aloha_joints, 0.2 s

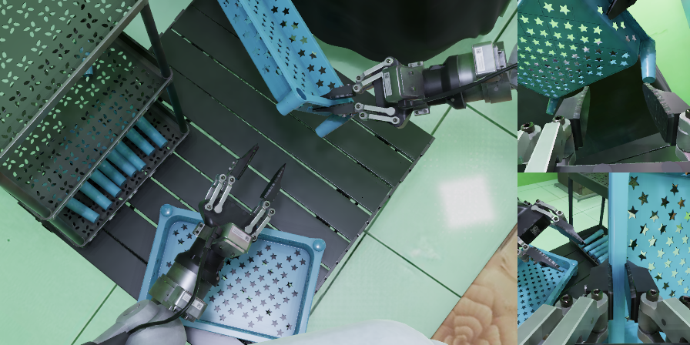R joints 26 19 -92 98 60 26 -43, 409 -117 320, 13 92 -38, 99 -8 14, 12. L joints 65 -46 29 -107 5 -19 -24, 363 -36 255, 73 -68 3, -62 -69 -38, 44. Camera 102 25 1334, 22 -4 -97, -19 -98 0
[1.138, -0.806, 0.503, -1.866, 0.086, -0.330, -0.420, 0.44, 0.462, 0.334, -1.606, 1.704, 1.039, 0.454, -0.751, 0.12]

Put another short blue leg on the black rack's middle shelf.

[1.067, -0.849, 0.543, -1.769, 0.159, -0.373, -0.343, 0.45, 0.462, 0.334, -1.606, 1.704, 1.039, 0.454, -0.751, 0.00]
